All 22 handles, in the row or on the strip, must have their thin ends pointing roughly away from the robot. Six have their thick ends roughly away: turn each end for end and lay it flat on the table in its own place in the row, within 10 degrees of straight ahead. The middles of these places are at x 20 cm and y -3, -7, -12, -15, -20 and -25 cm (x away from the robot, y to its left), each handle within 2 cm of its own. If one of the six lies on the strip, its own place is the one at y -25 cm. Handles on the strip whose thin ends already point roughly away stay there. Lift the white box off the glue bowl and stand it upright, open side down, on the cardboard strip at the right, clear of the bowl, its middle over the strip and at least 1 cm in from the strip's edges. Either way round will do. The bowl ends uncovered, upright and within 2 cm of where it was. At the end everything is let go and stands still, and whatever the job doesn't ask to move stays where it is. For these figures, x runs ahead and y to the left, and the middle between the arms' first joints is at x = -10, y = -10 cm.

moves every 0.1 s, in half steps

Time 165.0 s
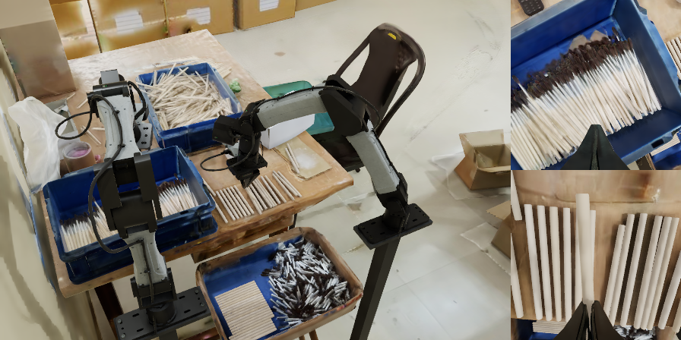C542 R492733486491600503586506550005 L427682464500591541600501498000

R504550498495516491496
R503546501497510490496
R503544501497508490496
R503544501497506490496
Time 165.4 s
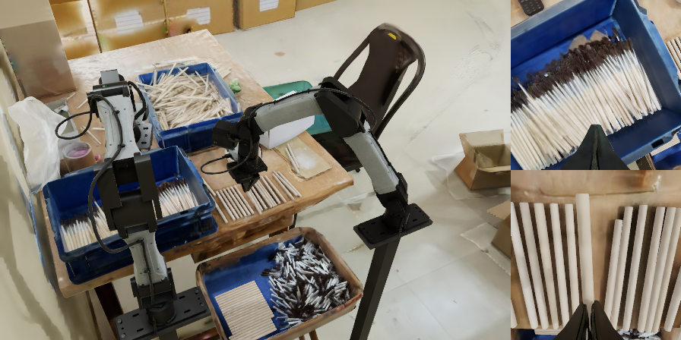C542 R492737486494600502588504547005 L427682464500591541600501498000

R503542501498504492496
R503540501498504492496
R503534501499504494496
R501532502499504494496
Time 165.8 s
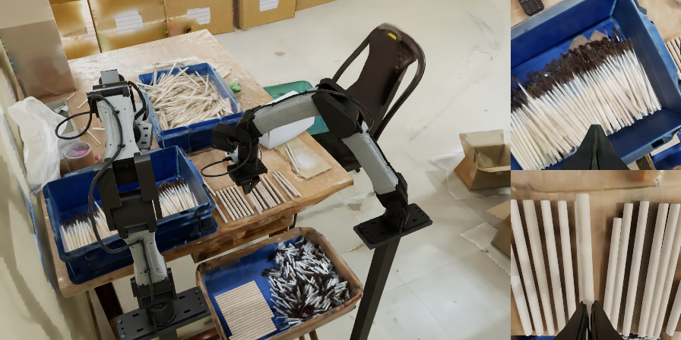C542 R493739486496600501589503546005 L427682464500591541600501498000

R501528502
R501528502
R501526502
R501526502
R501526502
R501526502
R501526502
R499522503
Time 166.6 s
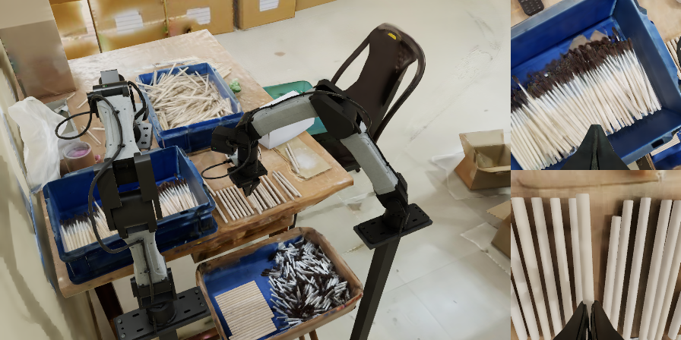C542 R493741486499600500589501545005 L427682464500591541600501498000

R496512502
R493502504
R493496504
R495498503
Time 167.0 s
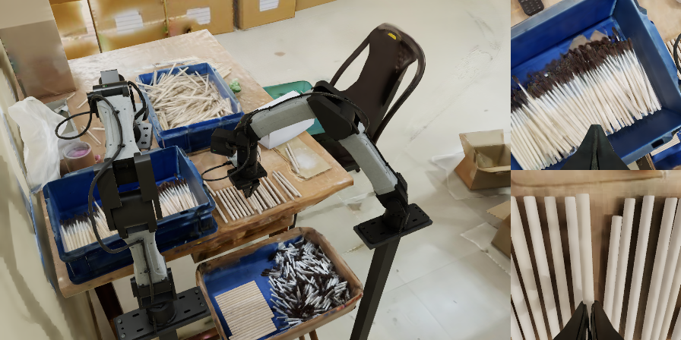C542 R493742486499600500589501545005 L427682464500591541600501498000

R496498505
R496498505
R497498504
R497498504
R497500504
R497500504
R497498504
R497498504
R497498504
R497498504
R497500504
R501504502
R504508498499500498496
R504508500
R508514498
R510518497499500494496
